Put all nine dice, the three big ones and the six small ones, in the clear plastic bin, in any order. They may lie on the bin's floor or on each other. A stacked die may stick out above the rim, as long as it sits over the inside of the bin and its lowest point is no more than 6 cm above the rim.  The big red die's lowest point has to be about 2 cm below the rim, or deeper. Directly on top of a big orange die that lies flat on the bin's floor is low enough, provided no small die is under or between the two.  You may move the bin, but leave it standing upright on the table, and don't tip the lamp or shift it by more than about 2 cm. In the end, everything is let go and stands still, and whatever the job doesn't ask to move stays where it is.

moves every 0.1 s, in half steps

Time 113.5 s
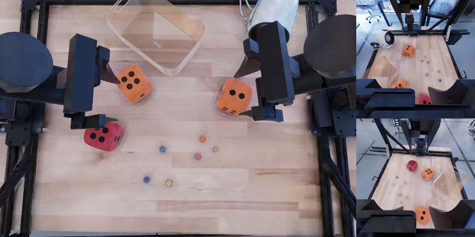C582 R528609275425565494490497599073 L469612274571570499500498400074

R500500496499498498500
R500500494
R501502474500492489500
R501506457501486480500
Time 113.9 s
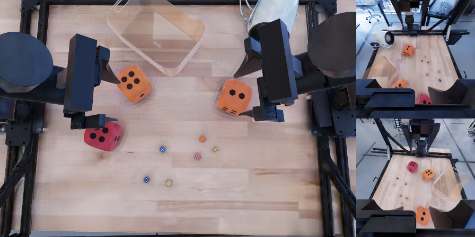C582 R527606273424564493488497599073 L469612274571570499500498400074

R504524432504478466495
R510554419508474452495
R520568441508480452489
R528586451510484453489
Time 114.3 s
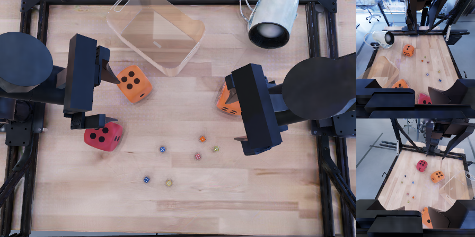C582 R524607261432572485476497597058 L469612274571570499500498400074

R530592456509484456495
R526594450510482458494
R519604448511482462489
R518608452510484464492
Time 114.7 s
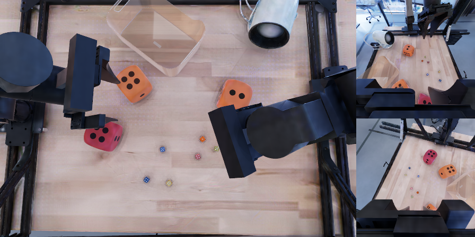C582 R525618253445582483468498595042 L469612274571570499500498400074

R519610459509486467506
R517618472507490474500
R514628482507492478500
R515624488504494481500
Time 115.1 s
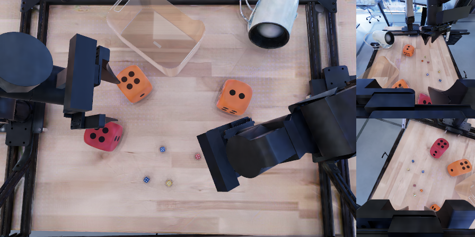C582 R527631249453587484463498593044 L469612274571570499500498400074

R507622491503496486500
R503620490501496491500
R503614490501496491500
R505616492502496493500
